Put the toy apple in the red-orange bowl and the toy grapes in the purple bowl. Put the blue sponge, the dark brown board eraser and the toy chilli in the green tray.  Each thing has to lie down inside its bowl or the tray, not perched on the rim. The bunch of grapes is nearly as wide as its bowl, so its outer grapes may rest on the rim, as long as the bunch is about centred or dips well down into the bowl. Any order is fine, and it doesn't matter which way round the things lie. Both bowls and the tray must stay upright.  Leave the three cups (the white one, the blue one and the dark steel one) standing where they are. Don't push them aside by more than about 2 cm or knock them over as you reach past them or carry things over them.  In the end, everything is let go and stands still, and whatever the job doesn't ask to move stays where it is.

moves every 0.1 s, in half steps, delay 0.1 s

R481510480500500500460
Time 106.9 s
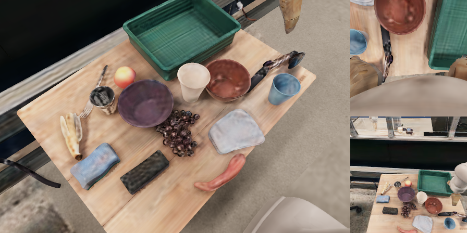C563 R553600372490599503569509428145e631502316

R464518461500500500460
R434530432499498498460
R416538416499500498460
R405542404499498498469
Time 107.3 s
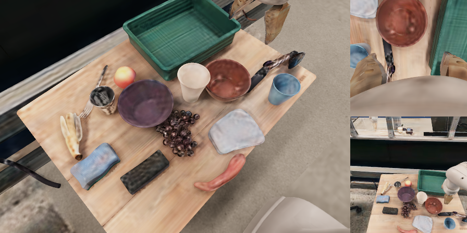C563 R544605363491600503567509427091e627502318

R407544403498500496486
R406546401496500495500
R406546401496500495500
R406546401498500494500
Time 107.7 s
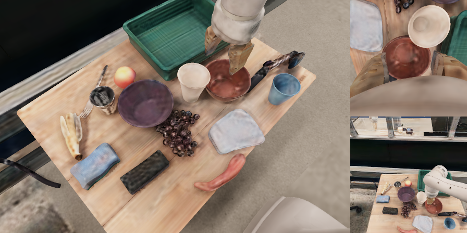C563 R526613344493600502565506424069e613504323

R405546399498500494500
R406548397
R407548398496498495500
R407548398496500495500
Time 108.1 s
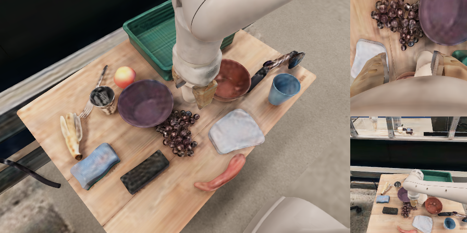C563 R507623324497600501563503423069e592509328

R407548398498500494500
R412546400
R412546405497498499500
R434536426
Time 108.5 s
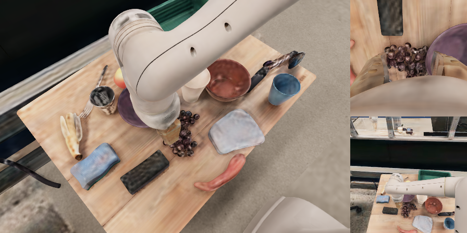C563 R489632305499600500562501422069e569517330

R453528446
R476514475
R492506491
hold
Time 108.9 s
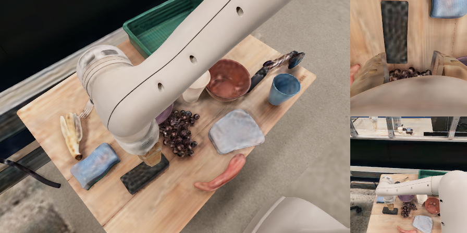C563 R481636296499600499563500422069e556522328

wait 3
R499516483501502497500
R497532467
R497548451
R498556449
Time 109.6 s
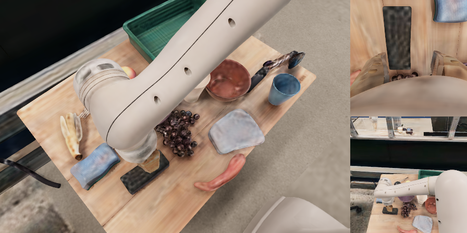C563 R480640292500600500562500421069e553524328

R501552467
R503546486
R503536497
R503528497
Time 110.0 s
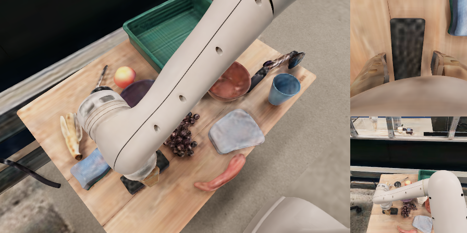C563 R480650287500600500562500422069e547529327

R501514497500500500460
R502504499500500500460
R502500499498500501460
R502500499498500501460
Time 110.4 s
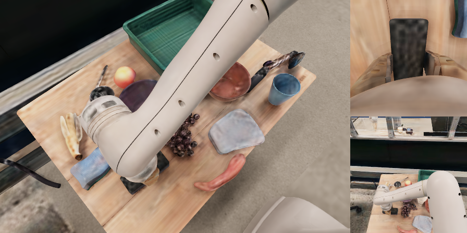C563 R480652286500600500562500422045e546531328

R502500499500500500460
R502500499500498500460
hold
hold
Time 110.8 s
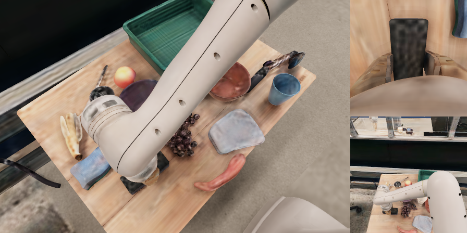C563 R480652286500600499562500422045e546531328

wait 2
R500482500
R498464501
R489434520
R483416538
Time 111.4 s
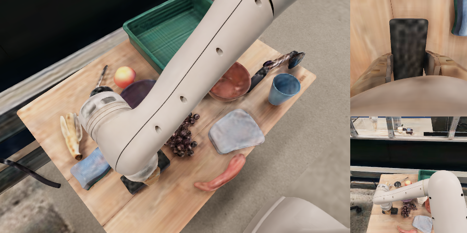C563 R480648287501600499563499422045e548528328

R476418577501490502490
R476430608501480502490
R485450633501474502490
R491464638501464502490
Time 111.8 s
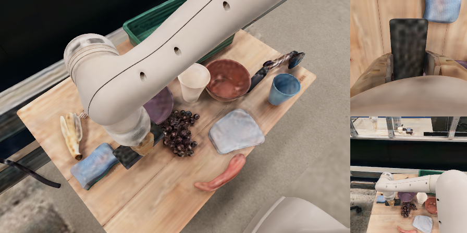C563 R477633303501600499573499432045e556522328

R503476640503456501490
R509482639500450500490
R518490640500446500490
R521496641500442500490
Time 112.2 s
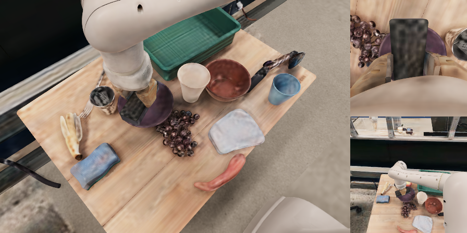C563 R477628331500600499594500465045e563522332

R528498638500440500490
R532502636500442500490
R541506637502444499490
R546508633502444499490
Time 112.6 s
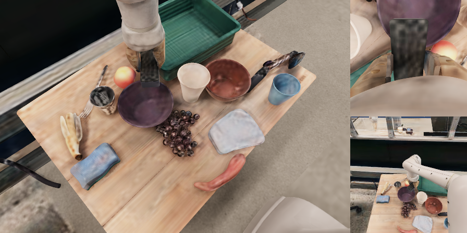C563 R482628359500600500599500513045e568526335

R553514630499450498490
R557520628499456498490e509526516
R562534621500464500490e510530518
R565542618502472499490
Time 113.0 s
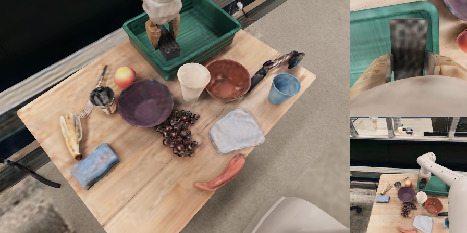C563 R492631384501600499586500551045e571532339

R559562588500484500490
R552576561499494498490
R530570531
R514558513
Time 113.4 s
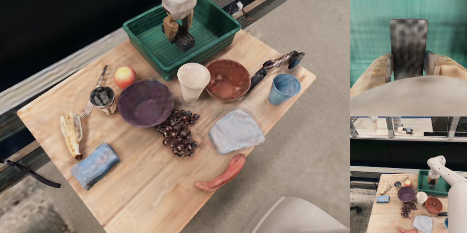C563 R503643400501600500580499561045e573541342

R504542505
R503530503
R502514504500500500516
R502504504500500500516
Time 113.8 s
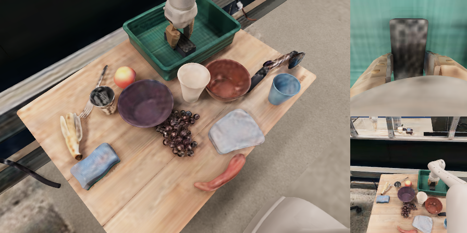C563 R504651401501600499580499561046e572546343

R500500504503500501513
hold
hold
R499496503
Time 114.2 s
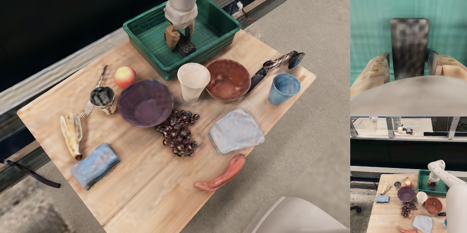C563 R504652401501600500579499561059e573546343

hold
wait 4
R500482500
R499464498
R484440483
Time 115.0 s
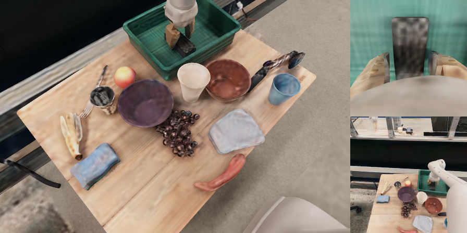C563 R504649402501600501580499561059e573544343

R469428468
R437428440498498501529
R415438417498496501529
R402450403500492500515
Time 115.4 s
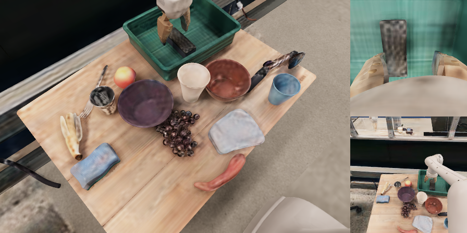C563 R496636393501600500580499560079e571536340

R401456401500492500500
R401464401500494500500
R403470404500494500500e432468468
R423490426500494500500e441480473
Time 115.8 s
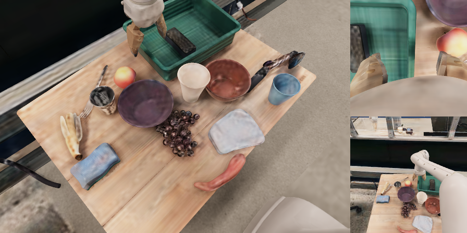C563 R477628374501600500579500562087e561530336

R445504452
R475508476
R492508491
R501506497
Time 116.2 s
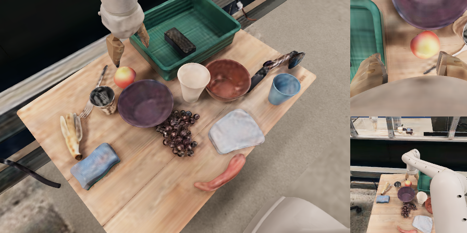C563 R468627366500600500577500563087e554528332

R501506497
hold
hold
hold
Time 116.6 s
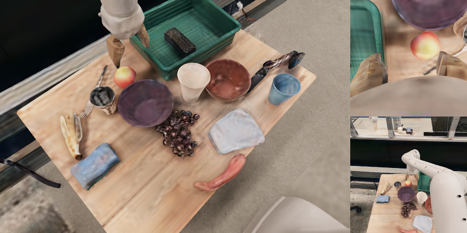C563 R468628365501600500577499564087e553529332

hold
R479518487
R461538475
R456562469
R463576474
R483572486
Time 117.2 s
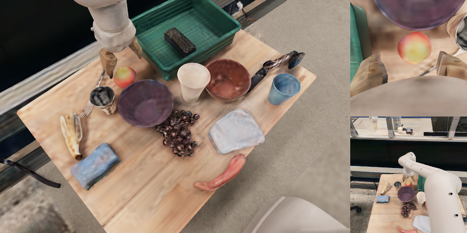C563 R461637361501600500577499563087e547534332

R495560493
R501542502
R500532500
R500516500500500500460
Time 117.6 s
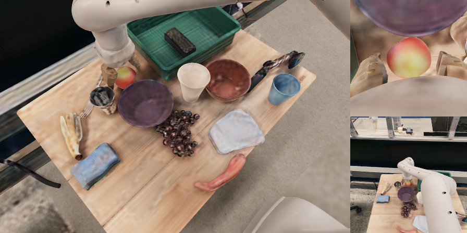C563 R460648360501600500577499564087e544540332

R500504500500500500460
R498498501500500500460
R498498501500500500460
R501498502500500500460
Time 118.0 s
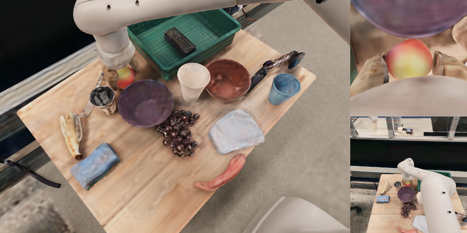C563 R460649360501600500577499564072e543541332

R501500502500500500460
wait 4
R498486505
R493472509
R499442507
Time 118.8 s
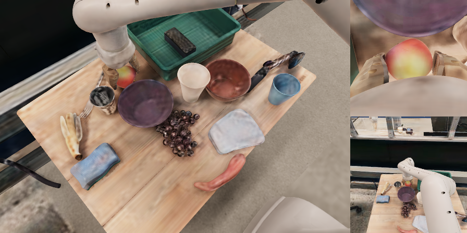C563 R460648360502600500577499564072e544540332

R508420499
R544410496501496502490
R576412496501492502490
R604422499501488502490
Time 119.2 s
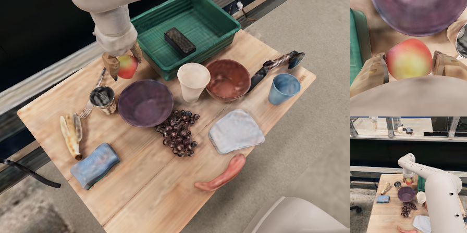C563 R466634360502600500575499566072e551531332

R612434498499482503490
R620444497501478502490
R622450496501476502490
R622454496501474502490
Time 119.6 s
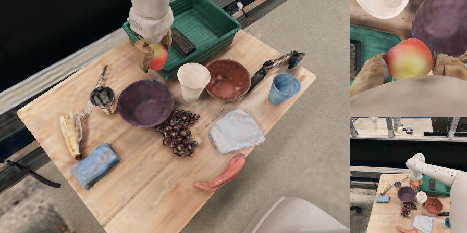C563 R489623358501600500564499577072e574517332

R624460495501474502490
R626466494500476500490
R628472494500476500490
R623488493501480502490
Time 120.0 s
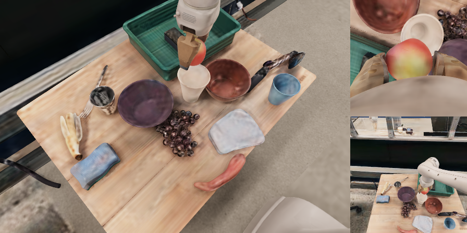C563 R514616356501600499547500588072e597507329

R620504495501484502490
R592532496502488499490
R566556496502492499490
R533560495
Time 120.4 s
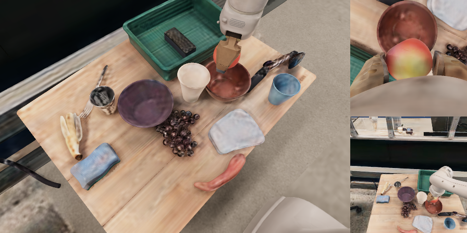C563 R535620356501600501536499593072e613503324

R516556496
R505532496
R503512497
hold
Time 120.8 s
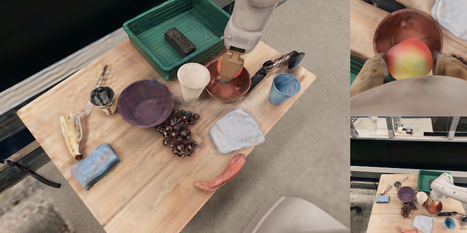C563 R538629355501600500535499594072e614507326

hold
R500524500
R500546500
R502562495
R500566496
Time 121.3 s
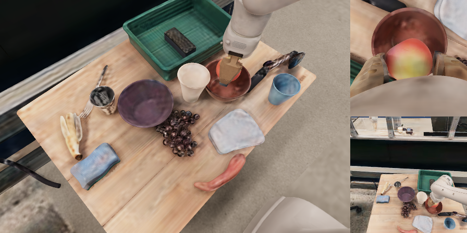C563 R538634355501600501535499594072e613509328

R500556496
R500544496
R498532496
R500524496
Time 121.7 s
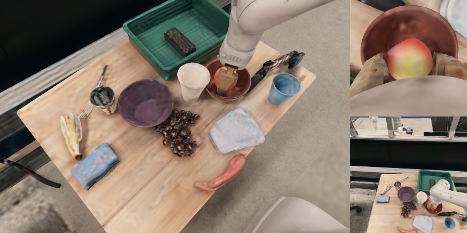C563 R538644355501600501535499594072e611515332

R498512496500498500514
R499504498500498500513
R497502499500500500510
hold
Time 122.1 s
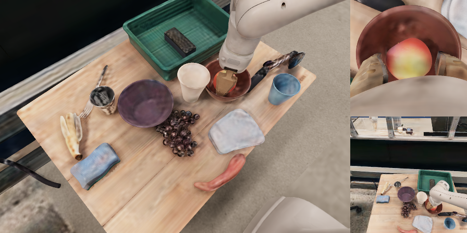C563 R538647355501600500535499594083e610516333

hold
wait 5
R500482500
R500464500
R499436498
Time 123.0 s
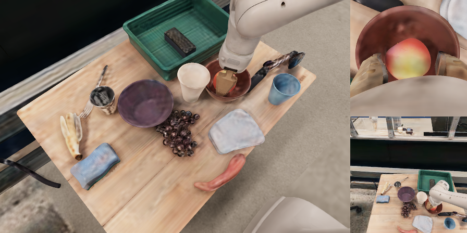C563 R538645354502600500535499594083e610515332

R500418496
R503430471501516502500
R505450446501532502500
R505472441500548500500
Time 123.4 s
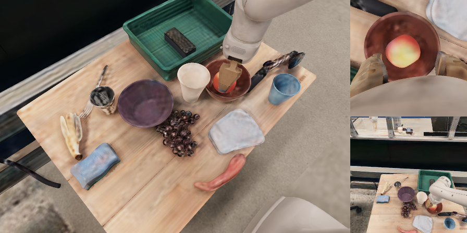C563 R539633350501600500544500590083e613508327

R503482451501562502500
R503490455500568500476
R505494461500568500476
R501496462502568499488
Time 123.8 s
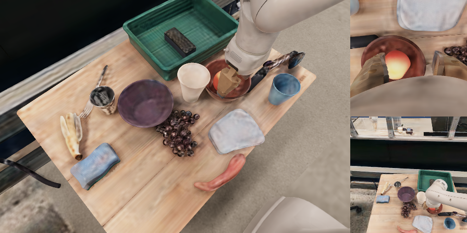C563 R540630340501600499581500559067e614503323

R501496462500568500500
R499496461500568500500
R500496463500570500500
R499496461500568500500
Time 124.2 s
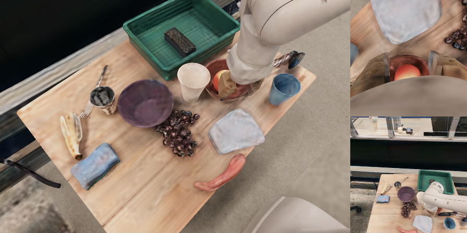C563 R540630333501600499600499507061e614502322

R501496461500570500500
R501498452500572500500
R501500447500572500500
R503500445500550500500
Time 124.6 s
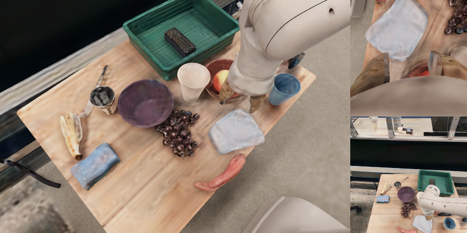C563 R541631324500600499588499452061e612500321

R503498445500532500500
R499498468503514501500
R498496490
R499496498e507504501
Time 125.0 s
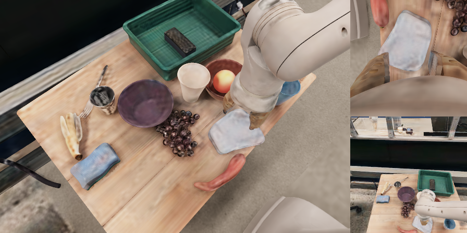C563 R541631316500600499576499435061e612499320

Re505506502
hold
hold
hold
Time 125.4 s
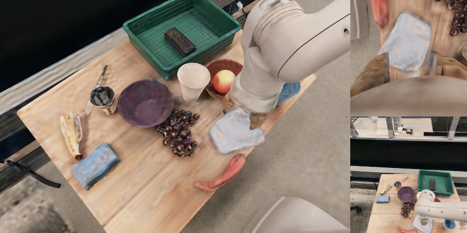C563 R541631316500600499576500435061e612499320

R497504477
R492510456
R487520423
R484528400
R484538396
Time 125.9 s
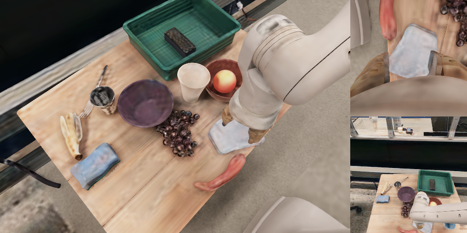C563 R540633305500600500574500433061e607500321

R486546400
R490558430
R495564457
R502558480
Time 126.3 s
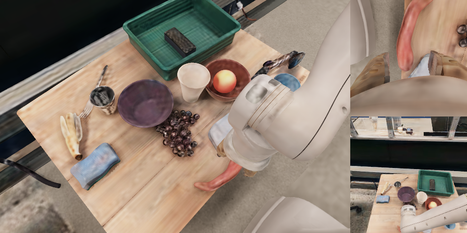C563 R537643289499600500575501434061e593507326

R502548490
R503534497
R503526497
R503516497499500498460
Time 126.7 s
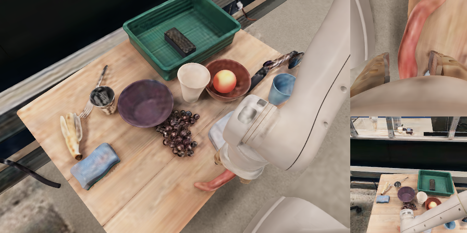C563 R537652287499600500576500435061e586514330

R503506497497500499460
R500502500500500500460
R501502502500500500470
R501502502500500500471
